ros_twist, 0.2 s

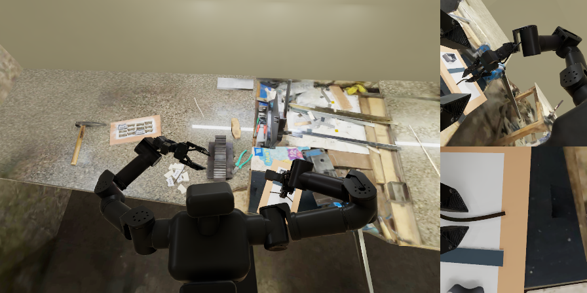R 246 -378 34, 0 0 -100, 93 -36 0, 19. L 343 16 267, -41 -90 -14, -74 41 -54, 62. Camera -127 -50 1289, 48 0 -88, -3 -100 -2

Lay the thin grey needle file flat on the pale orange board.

right_twist: {linear: {x: -0.001, y: 0.003, z: 0.032}, angular: {x: 0.01, y: 0.01, z: -0.01}}
right_gripper: {position: 0.060}
left_twist: {linear: {x: 0.000, y: 0.000, z: 0.000}, angular: {x: 0.00, y: 0.00, z: 0.00}}
left_gripper: {position: 0.062}
